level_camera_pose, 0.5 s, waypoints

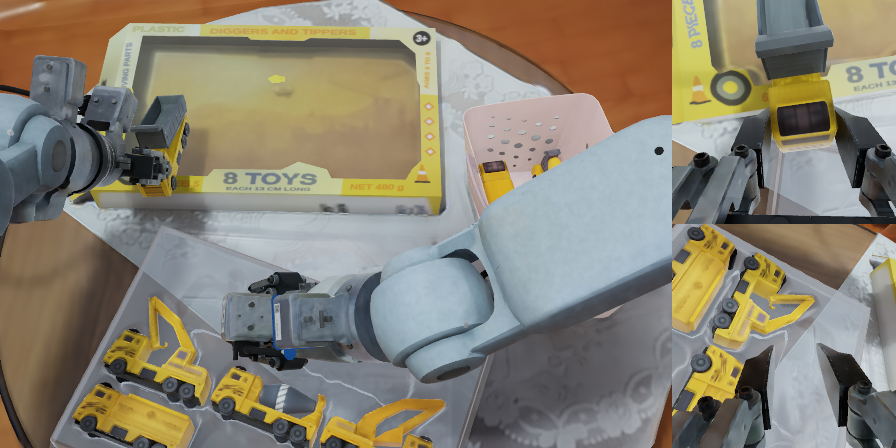R -111 794 342, -63 72 29, -2 -39 92, 29. L -217 803 543, 20 84 50, 98 -11 -19, 37. Camera 931, 0 86 50, 100 0 0
R472699335437572529498461592029 L446701386520584550598489481037

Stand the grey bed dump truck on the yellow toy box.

R465702332445579525513478597030 L439705400503582557600499496000
